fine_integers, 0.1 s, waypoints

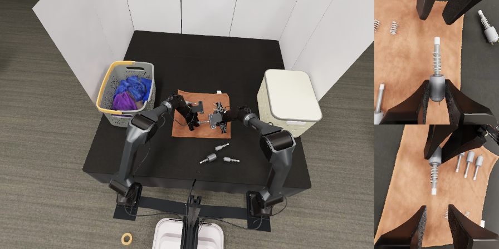R 411 -86 106, 37 39 -84, 84 24 48, 29. L 401 6 73, 2 -49 -87, -99 -12 4, 21. Camera -198 22 1031, 52 3 -85, 7 -100 0
41095,-8588,10558,16902,24076,8533,2933,40103,598,7345,20494,-18009,4977,2075

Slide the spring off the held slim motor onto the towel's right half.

41061,-7975,9896,16974,24067,8440,2958,40309,653,7885,20527,-17800,4979,1028
